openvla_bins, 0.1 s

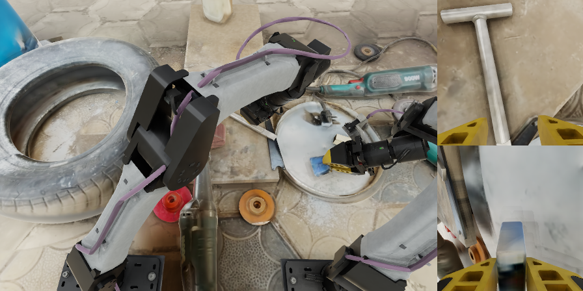R 284 43 624, -75 22 63, 66 40 64, 21. L 94 -97 629, -21 8 97, 67 -71 20, 39. Camera 625, -1 -48 -88

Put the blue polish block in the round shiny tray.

128 128 128 128 128 128 100 128 127 129 128 128 127 105
